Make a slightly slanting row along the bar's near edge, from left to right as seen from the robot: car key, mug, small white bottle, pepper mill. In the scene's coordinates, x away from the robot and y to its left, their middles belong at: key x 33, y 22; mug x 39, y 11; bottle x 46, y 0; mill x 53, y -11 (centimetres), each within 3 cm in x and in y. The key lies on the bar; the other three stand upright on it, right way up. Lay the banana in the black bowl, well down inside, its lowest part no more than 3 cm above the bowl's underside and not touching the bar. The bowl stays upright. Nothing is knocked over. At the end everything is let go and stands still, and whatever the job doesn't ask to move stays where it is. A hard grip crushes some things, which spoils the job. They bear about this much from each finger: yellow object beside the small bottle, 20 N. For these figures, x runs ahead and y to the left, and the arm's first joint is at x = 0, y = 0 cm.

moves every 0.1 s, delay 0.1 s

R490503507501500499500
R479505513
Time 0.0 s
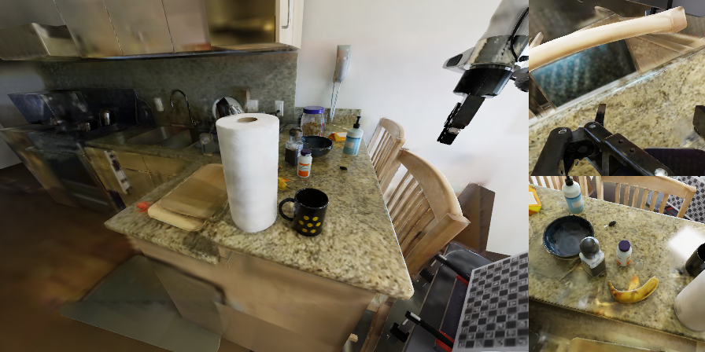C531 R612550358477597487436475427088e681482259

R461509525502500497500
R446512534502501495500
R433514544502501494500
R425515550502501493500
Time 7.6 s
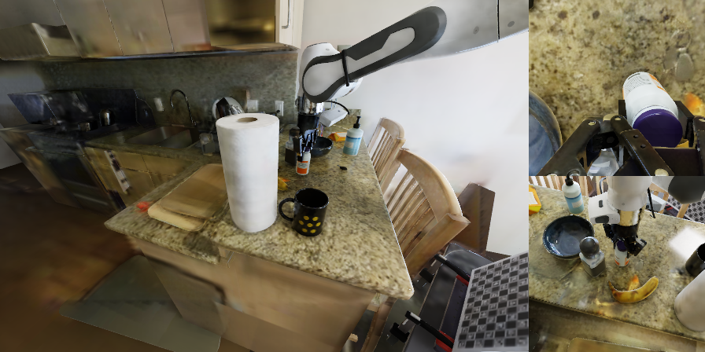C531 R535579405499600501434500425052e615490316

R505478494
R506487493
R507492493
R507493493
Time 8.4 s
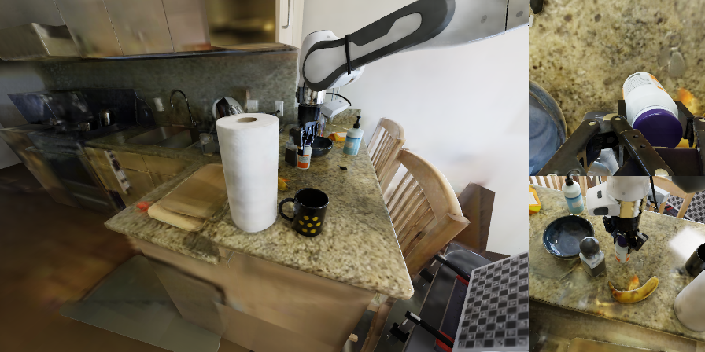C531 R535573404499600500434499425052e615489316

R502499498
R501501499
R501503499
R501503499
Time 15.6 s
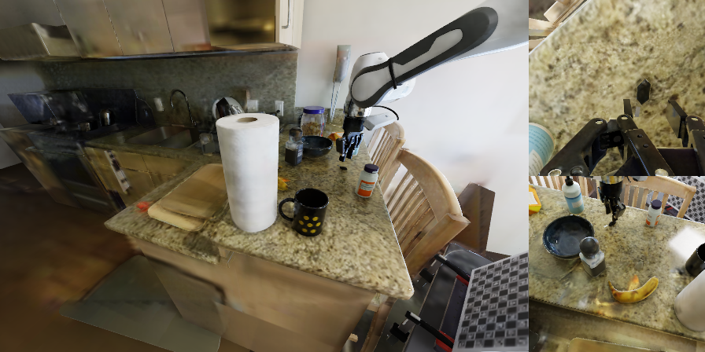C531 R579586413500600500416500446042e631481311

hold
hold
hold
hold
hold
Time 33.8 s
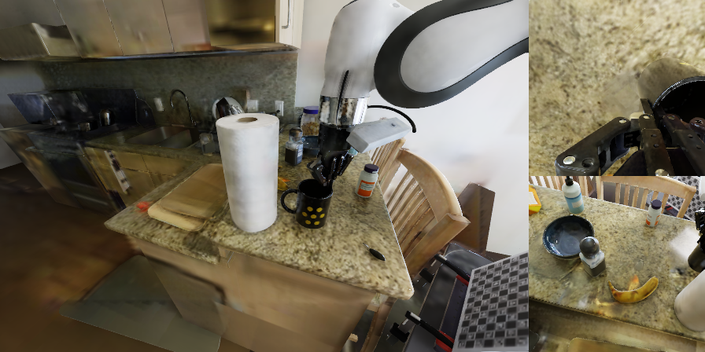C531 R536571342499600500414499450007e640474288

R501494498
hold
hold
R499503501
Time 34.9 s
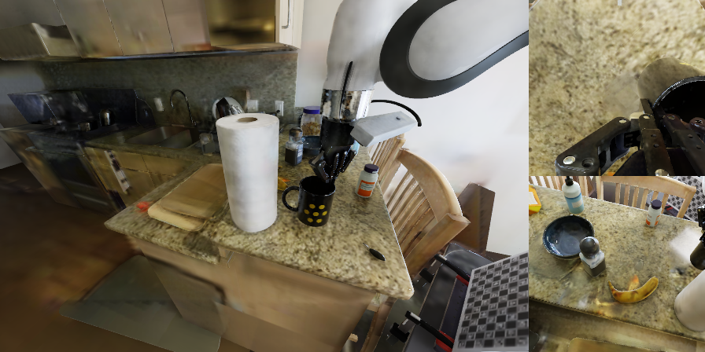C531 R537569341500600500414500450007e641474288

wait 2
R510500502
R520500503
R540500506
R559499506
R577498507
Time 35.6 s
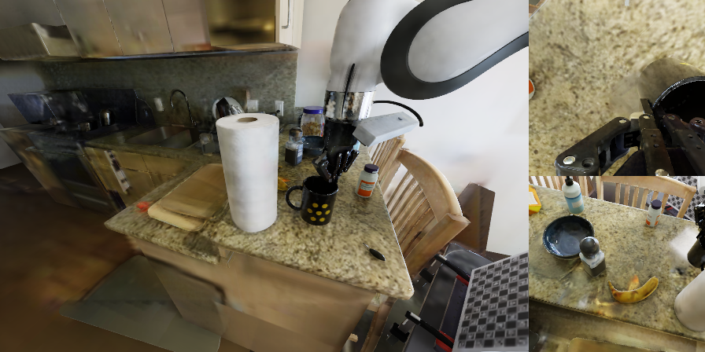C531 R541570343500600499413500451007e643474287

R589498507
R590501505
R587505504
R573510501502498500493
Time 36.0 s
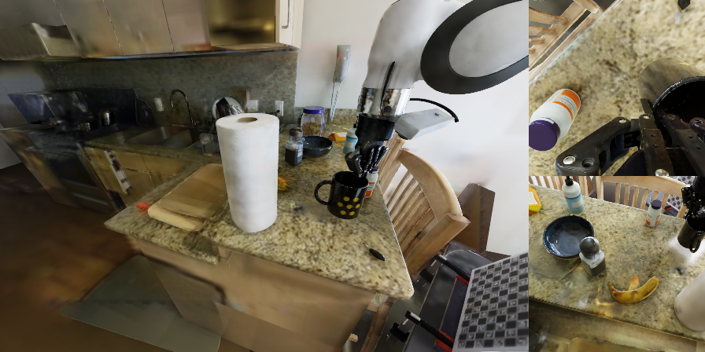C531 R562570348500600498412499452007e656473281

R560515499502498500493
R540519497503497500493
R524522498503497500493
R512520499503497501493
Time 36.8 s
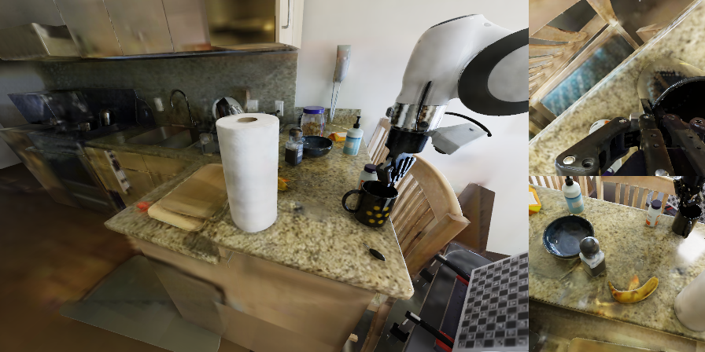C531 R580577347500600497412498452007e667475274

R506505502503498500527
R506504503503498500525
R506504502503498500516
R506505502503498500507
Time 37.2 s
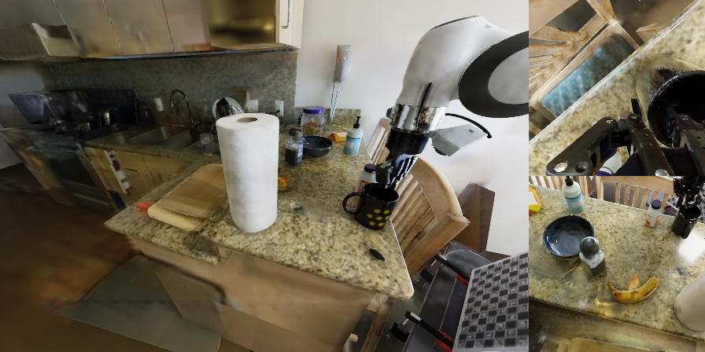C531 R579578347499600497412498452026e667475274

R507505502503498500500
R507506502503498500500
R507506502503498499500
R506506501
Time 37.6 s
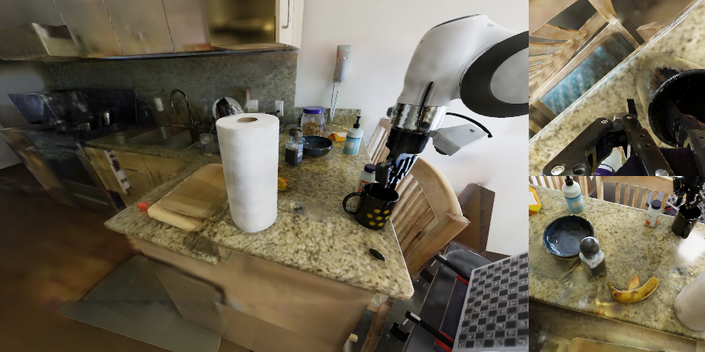C531 R580578347499600498413498451034e667475274

R505505500
R503503499
hold
hold
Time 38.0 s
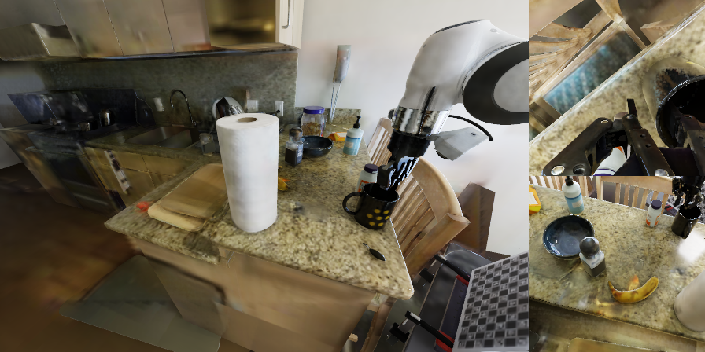C531 R581579348500600500413500450034e668475273

hold
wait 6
R499488500
R499477500
R496455505
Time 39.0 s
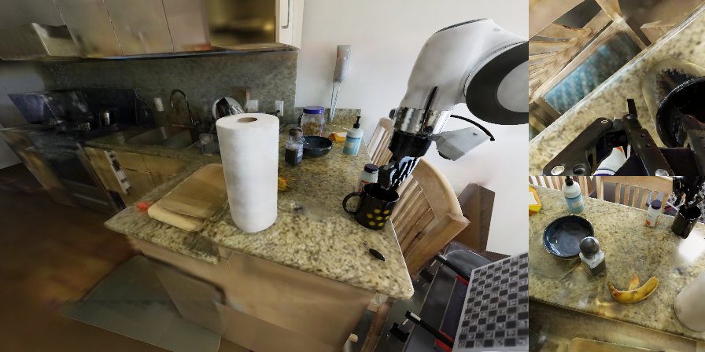C531 R581578347499600500413500450034e669476273

R495437508
R483437528500500500540
R471444546501500501540
R461463562502500500540
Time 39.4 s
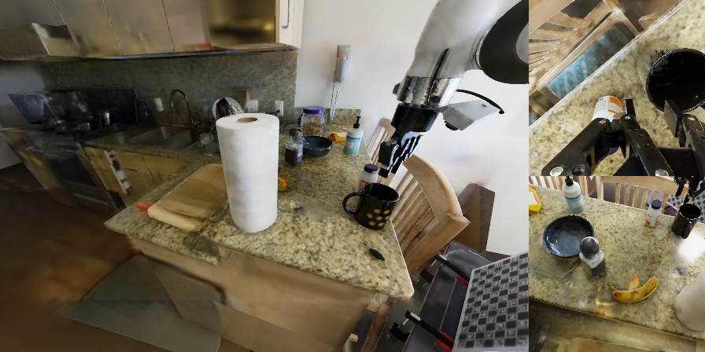C531 R578563352496600503413498450041e669476273

R454480573501499499540
R449493580501499498532
R445499585502499498524
R442501587503500499515
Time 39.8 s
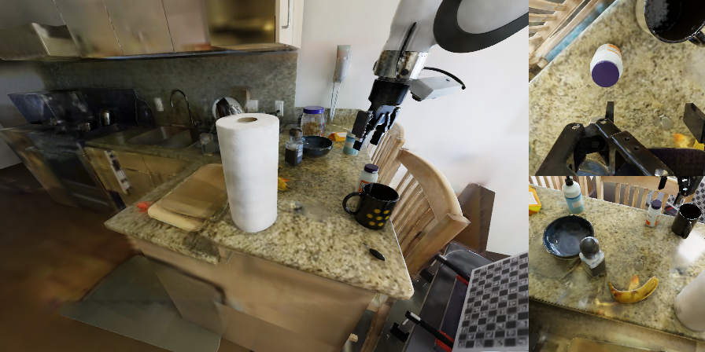C531 R567554371493600507413498450077e657474282

R440501587503500500506
R440499587503500501500
R440499586502500502500
R441499583502499503500
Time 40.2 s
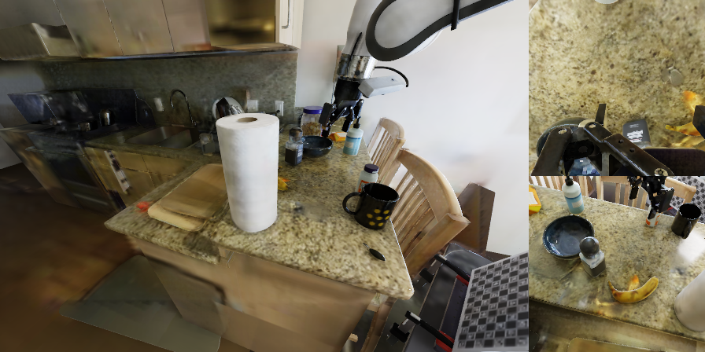C531 R553554394493599513413501451088e639476297

R443499579502499503500
R449500569
R454500560500499502500
R463500547
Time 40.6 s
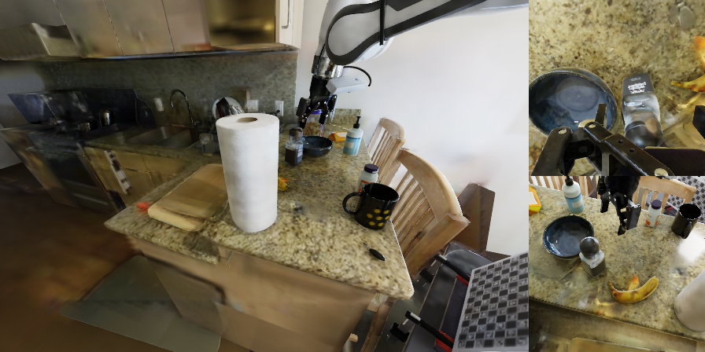C531 R540553416491598519413502451088e623483310

R470500537498499502500
R479500523497499501500
R486501512496499501500
R491501504496499501500
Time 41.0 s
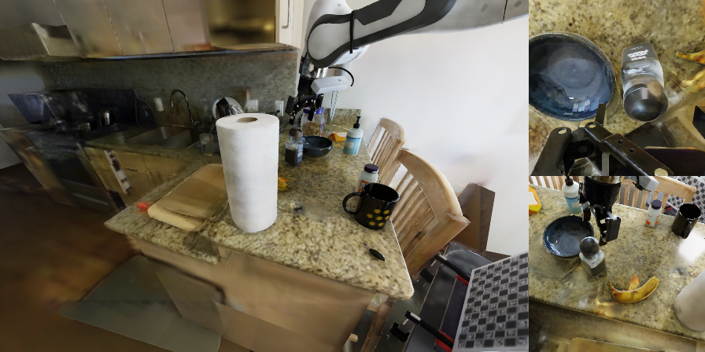C531 R533553426490597521413502450088e615490319

R494501501495499501500
R496501499495499501500
R496501498495499501500
R496501500497500501500
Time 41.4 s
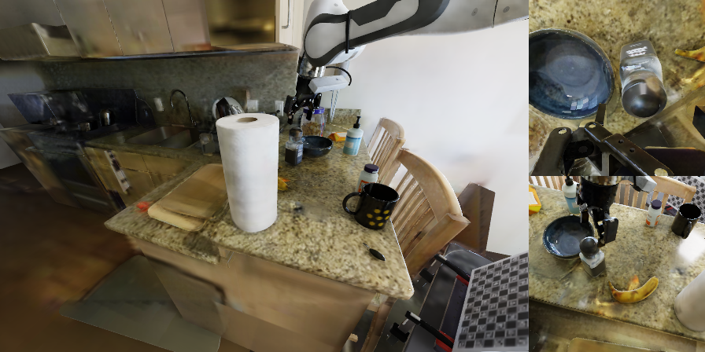C531 R532553427490598520413501450088e614492320

R496501500
R497501500
R498500499
hold
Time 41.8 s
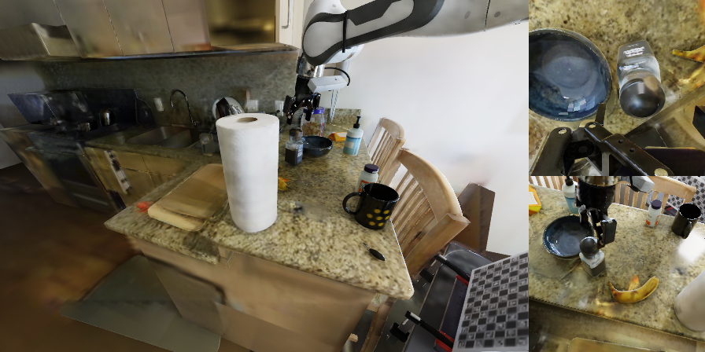C531 R531553427490598518413500450088e613494322

hold
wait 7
R500510503
R499520508
R497531510
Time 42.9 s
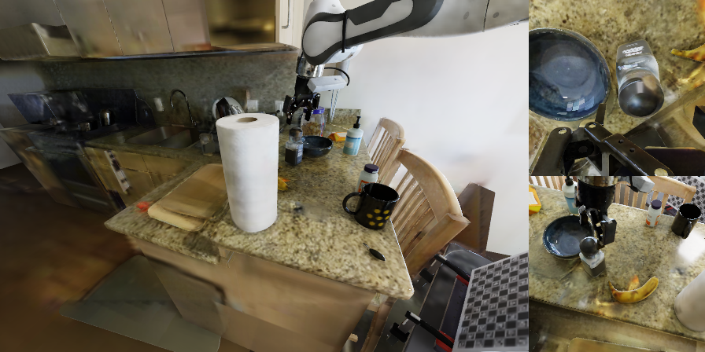C531 R531553427490598518413500450088e613494322

R495538512
R493536511
R493531510
R494519507
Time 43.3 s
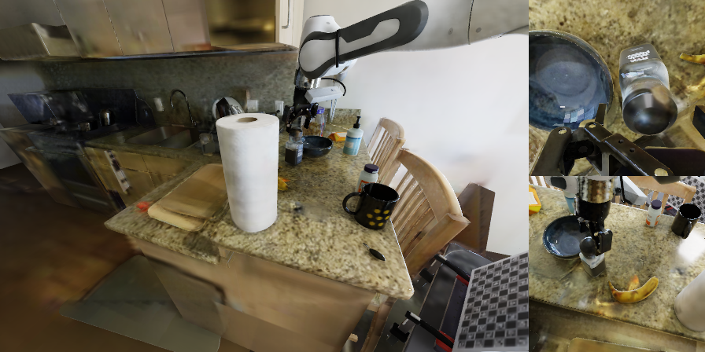C531 R531563429491598516413501451088e611496324

R495510505
R496504504
R496502504
R498502502
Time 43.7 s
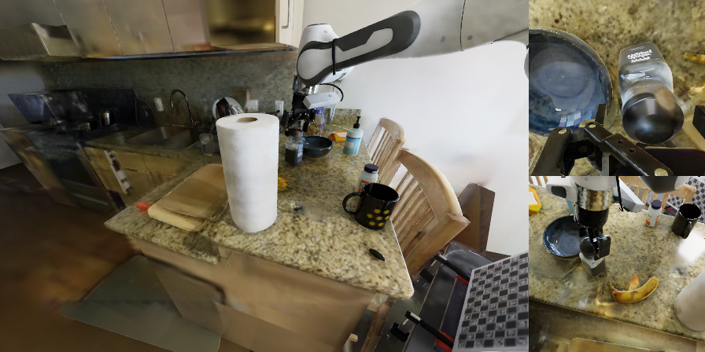C531 R530566430491598517413500451088e611497325

R499502501
hold
hold
hold
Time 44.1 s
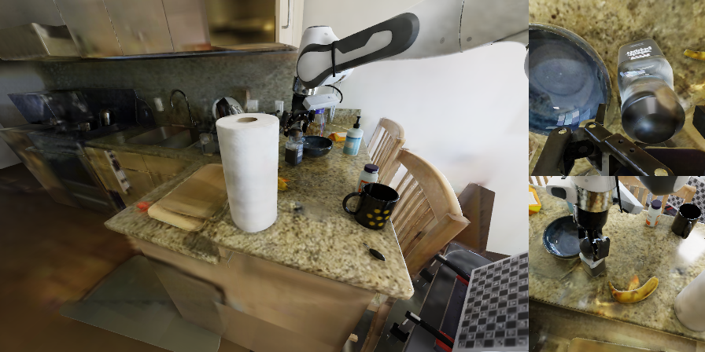C531 R529567431490598518413500450088e611497325

hold
hold
hold
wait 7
R500500499499500500460
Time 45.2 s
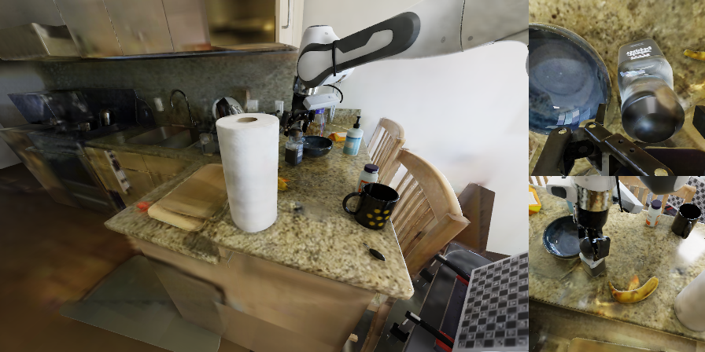C531 R529566431489598518413500450088e611497325

R500500500500500500460
R500500500500500500460
R501500500500500500460
R501500500500500500460
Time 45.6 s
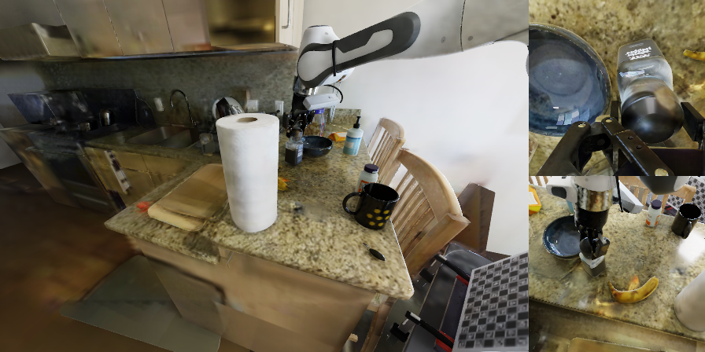C531 R529566431489598518413500450061e611497325

R500500500500500500460
R500500500500500500460
R500500500500500500460
hold
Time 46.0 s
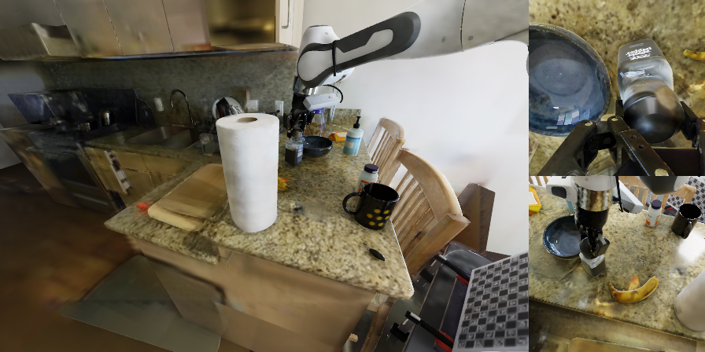C531 R529566431489598518413500450056e611497325

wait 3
R497492497
R494483495
R494472495
R496461496
R497466498
R498475500
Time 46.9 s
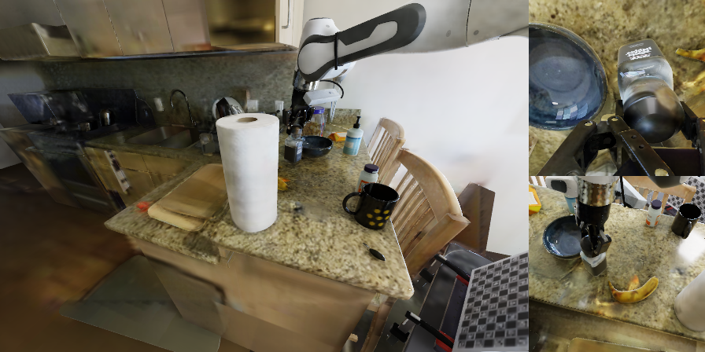C531 R528562430488598518414499450056e611496324

R498487501
R498493502
R498495502
R497495503
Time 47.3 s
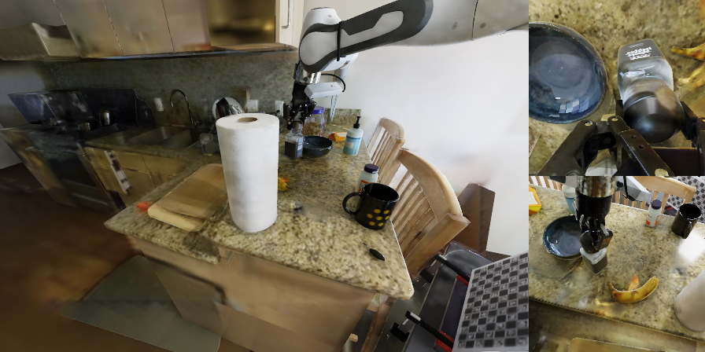C531 R528557429488598517414499449056e612496324

R497497504
R497499504
R498501504
R499501503
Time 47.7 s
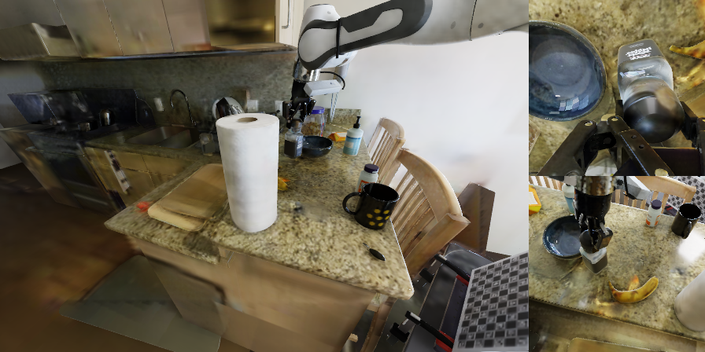C531 R528556429489598517414499449056e611497324

R501501502
hold
hold
hold
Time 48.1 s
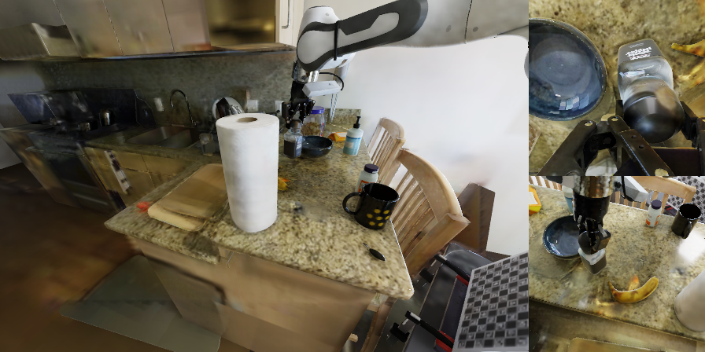C531 R527557430489598517413499450056e611497325

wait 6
R507499489
R513499479
R525499459
R535499443
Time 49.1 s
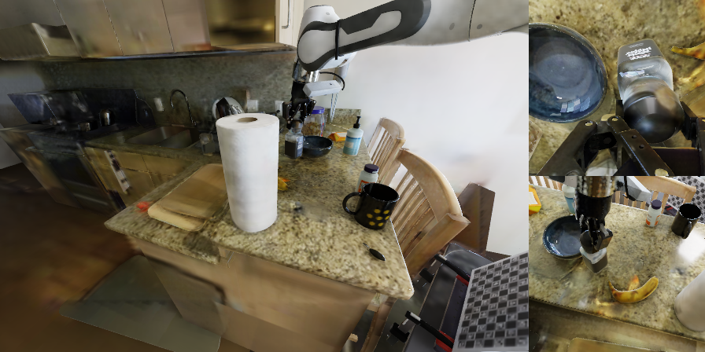C531 R529556428490598517413500450056e612495322

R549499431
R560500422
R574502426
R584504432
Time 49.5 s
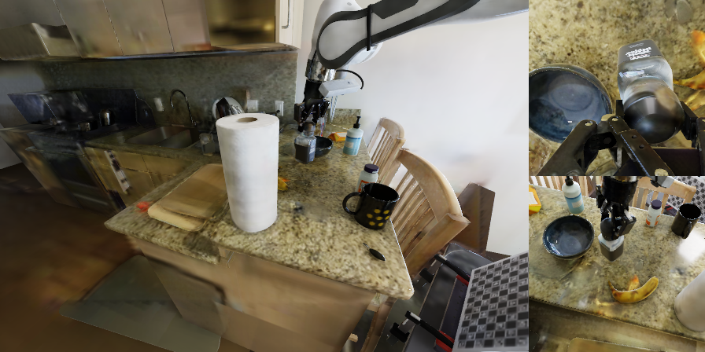C531 R537555415492598517413501451056e621485312

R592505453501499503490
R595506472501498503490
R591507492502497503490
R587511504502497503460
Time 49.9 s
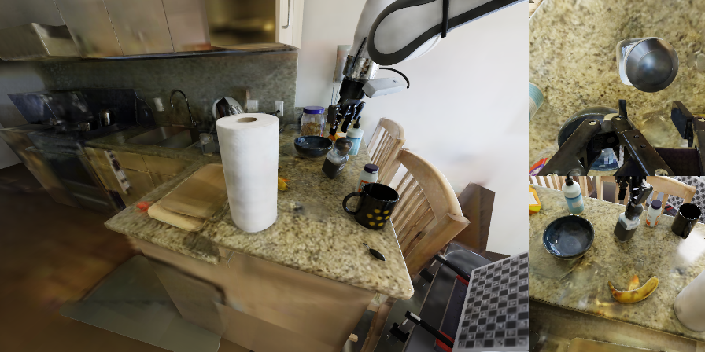C531 R565554402492598516412501453046e642475296

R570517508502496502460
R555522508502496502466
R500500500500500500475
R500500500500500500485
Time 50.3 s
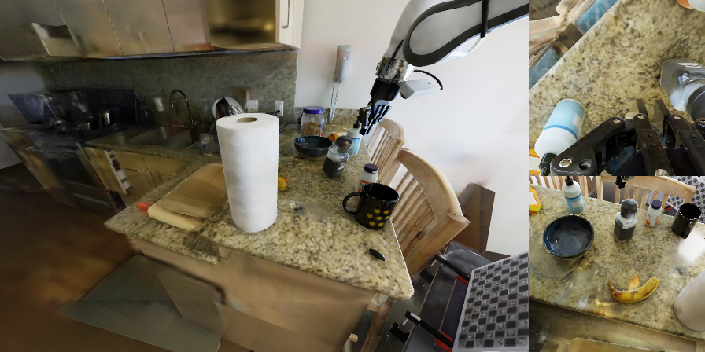C531 R587556405491598516412499453016e652473291

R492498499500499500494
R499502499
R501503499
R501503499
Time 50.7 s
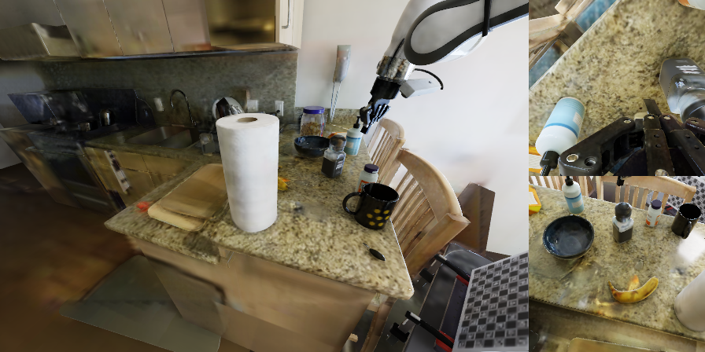C531 R586555405490598517412499453000e652473291

R492497499497500498540
R484491499495500497540
R466488499492500496540
R449490500489500494540
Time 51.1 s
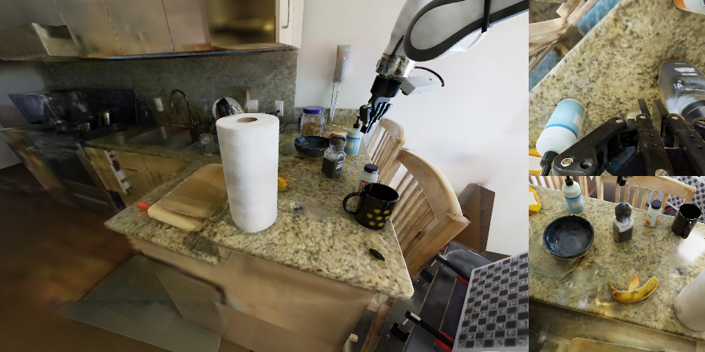C531 R586553404492599514412500453017e651474292

R442499501488500494540
R441507504488500494540
R451513506490500495540
R461513507492500496539
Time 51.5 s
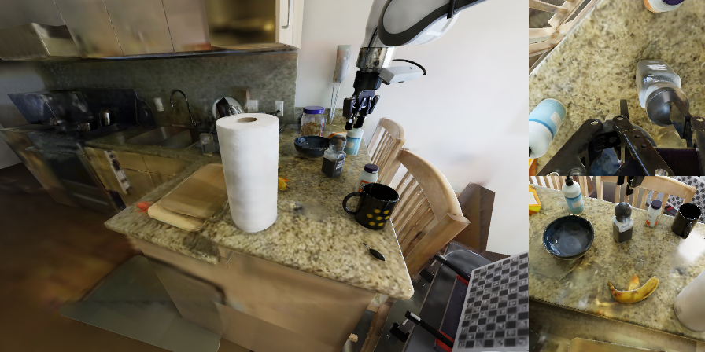C531 R573551402498600505412500453053e642475298

R474510506494501498530
R483505504496501500521
R489502502497501501512
R491501500
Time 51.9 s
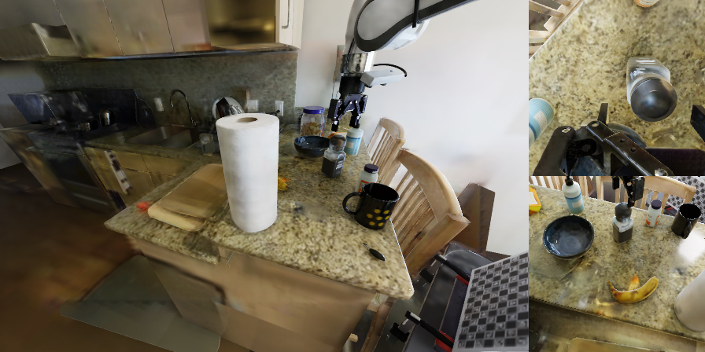C531 R567553404501600501412501453086e634478304

R493501500
R493503500
R494503501
R496503501
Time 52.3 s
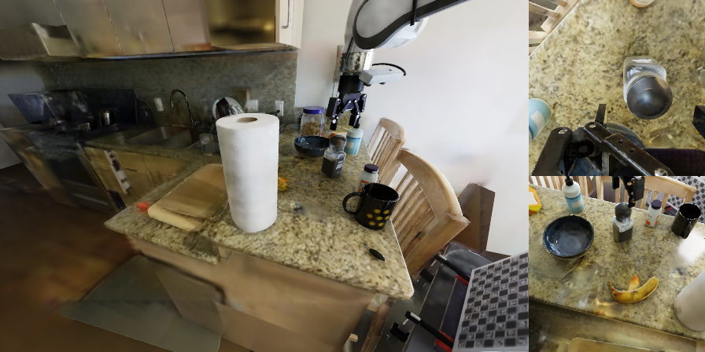C531 R566553404500600499412500453087e633478305

R498502501
hold
hold
hold
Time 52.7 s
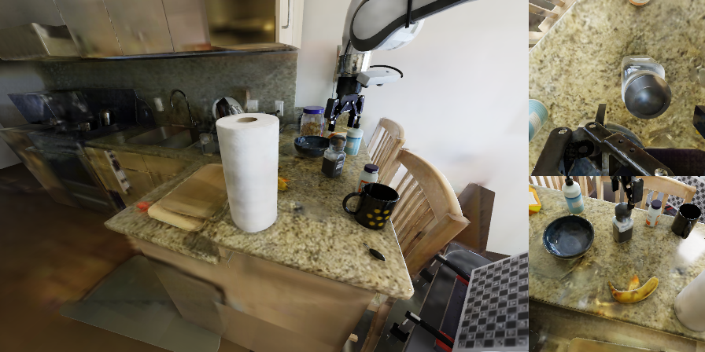C531 R565554404500600498411499454087e632479306

hold
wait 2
R498510499
R496521499
R496532499
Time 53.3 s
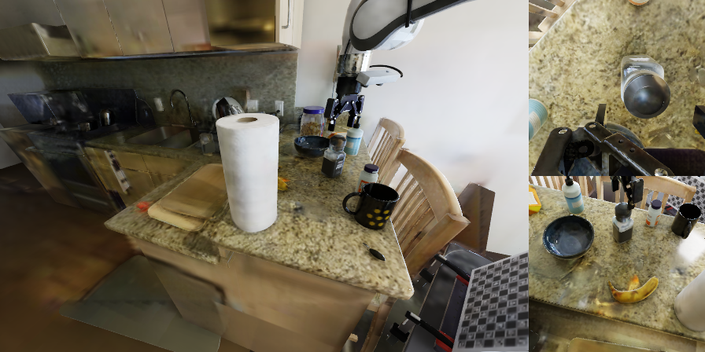C531 R564554404500600498411499454087e632479306

R496540501
R497537502
R498532502
R499520502
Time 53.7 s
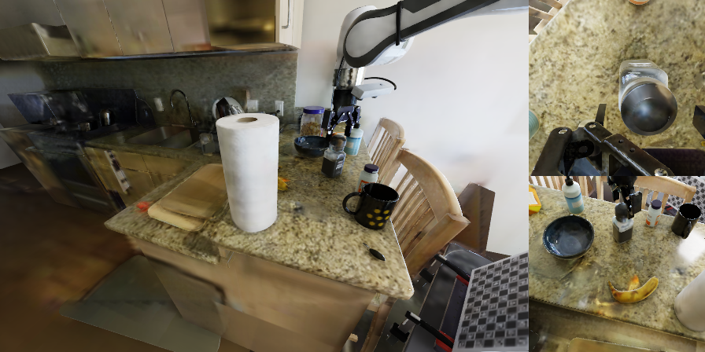C531 R564563403502600496412500453087e630480307

R499511501503500502500
R499506501503500502500
R499504501503500502500
R499504500503500502500
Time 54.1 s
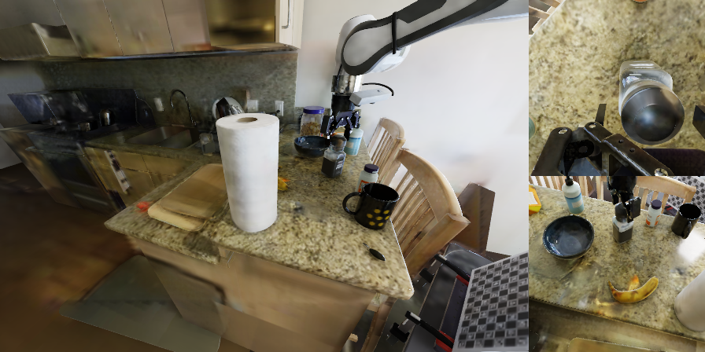C531 R564566404502600497411500454087e630480308

R499504500502500502500
R500503499
R501501498
R501499498
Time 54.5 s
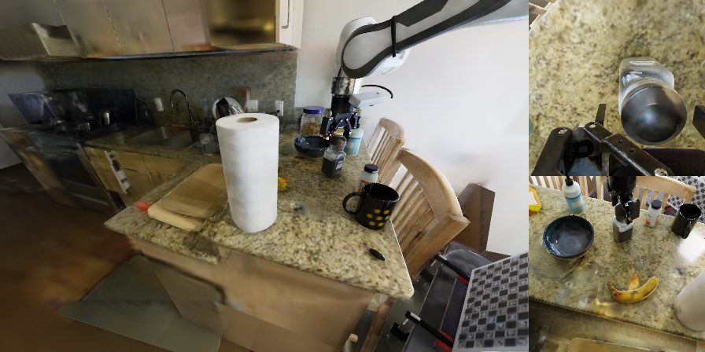C531 R563568404501600498411500454087e630480308

R501498498
R501498498
hold
hold
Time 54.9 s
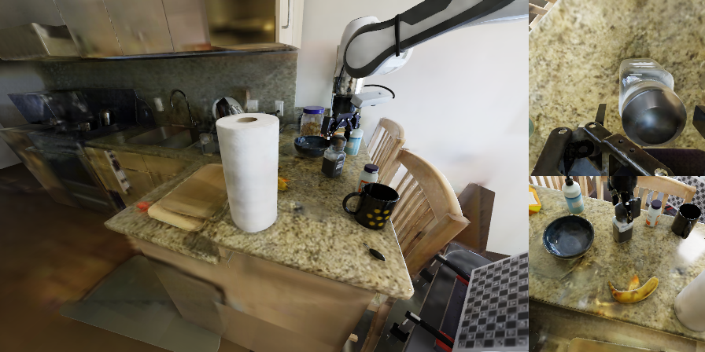C531 R564567404500600499411499454087e631479307

hold
hold
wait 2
R499501501500499500460
R499501501500499500460
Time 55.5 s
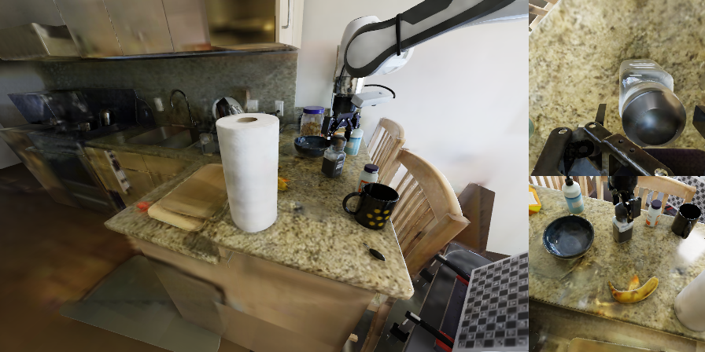C531 R564567404500600498411499454086e631479307

R499501501500499500460
R499501501500500500460
R499501501500500500460
R499501501500500499460
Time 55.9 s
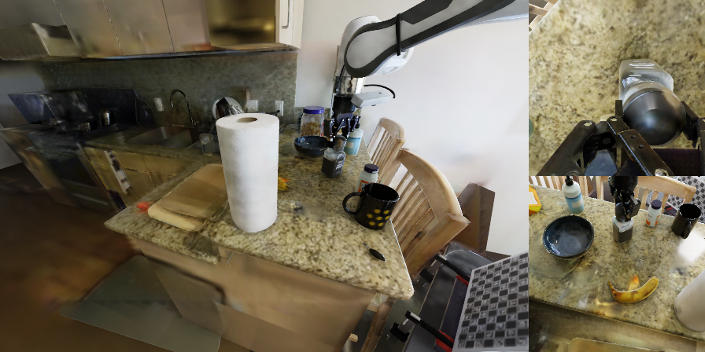C531 R564567403500600498411499454057e631479307

R499501501500500499460
R499501501500500499460
hold
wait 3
R500492502
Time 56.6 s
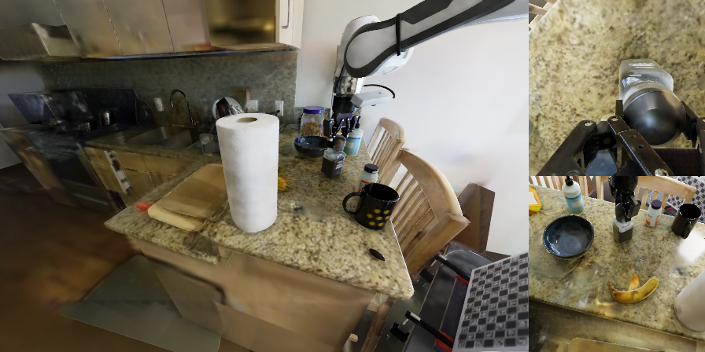C531 R563567403500600499412499453056e631479307

R501483502
R501472502
R502461501
R503465501
